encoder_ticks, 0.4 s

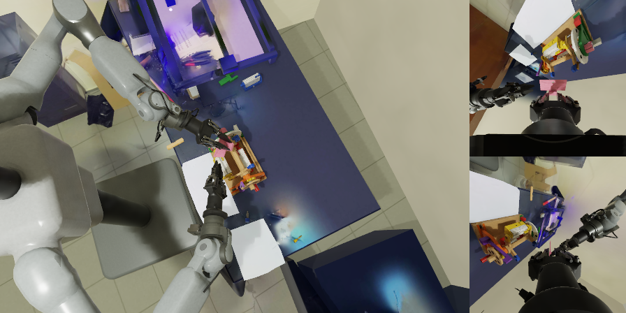R joints 11 17 -63 107 -50 24 14, 494 -66 308, 38 87 -31, -30 43 85, 21. L joints -32 -42 80 -114 76 -5 25, 554 -16 309, 63 -60 -50, 59 78 -19, 27. Camera 461 -308 1344, 9 23 -97, 93 -36 0
2168,2242,1332,3260,1474,2323,2203,21,1685,1566,2959,750,2912,1986,2329,27

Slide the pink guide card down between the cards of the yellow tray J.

2169,2243,1333,3259,1473,2324,2202,20,1685,1565,2957,750,2912,1989,2330,0
